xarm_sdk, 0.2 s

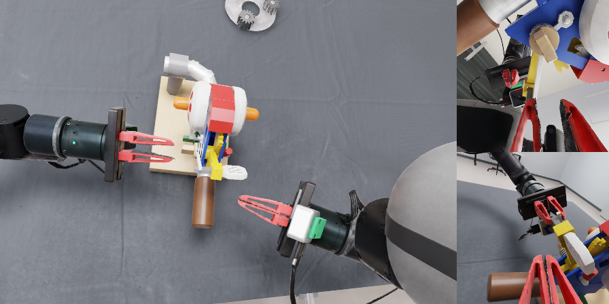R 237 42 215, 43 89 -17, 88 -37 32, 0. L 326 159 198, -18 -97 13, 86 -9 51, 17. Camera 153 198 700, 31 -25 -92, -10 -97 24
right.set_servo_cartesian([237.1, 42.1, 214.8, 117.9, -69.1, 127.7])
right.set_gripper_position(0)
left.set_servo_cartesian([326.0, 158.9, 197.5, 75.7, 58.4, -22.9])
left.set_gripper_position(160)

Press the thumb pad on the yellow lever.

right.set_servo_cartesian([247.6, 41.3, 211.1, 118.4, -67.4, 125.7])
left.set_servo_cartesian([325.9, 158.9, 197.3, 75.7, 58.4, -22.9])
left.set_gripper_position(164)
